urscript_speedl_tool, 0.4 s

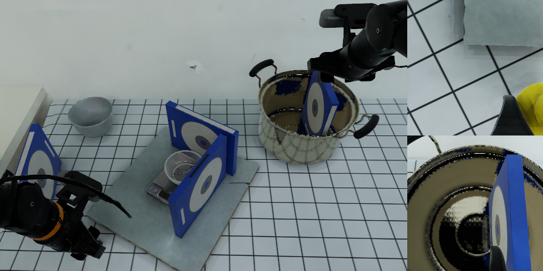R 247 406 514, -1 82 57, 100 0 1, 44. L -235 575 257, 13 97 23, 88 0 -47, 37. Camera 620, -2 75 67, 100 3 0

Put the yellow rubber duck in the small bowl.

speedl(in_tool([0.000, 0.000, 0.000, 0.00, 0.00, 0.00]), a=5) # right
rq_move(142) # right
speedl(in_tool([0.134, -0.050, -0.019, 0.00, 0.02, -0.11]), a=5) # left
rq_move(180) # left
